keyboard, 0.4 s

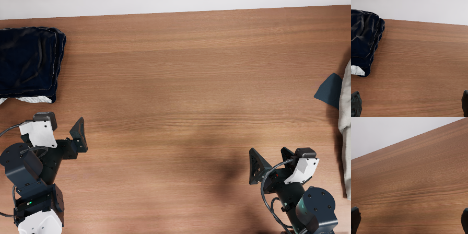R 218 757 199, -26 28 93, 91 39 13, 91. L -284 752 274, 6 38 92, 99 -13 -1, 91. Camera 910, -1 93 36, 100 1 0

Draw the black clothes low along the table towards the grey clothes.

L> a77 f16 w79 k14 q3 j1
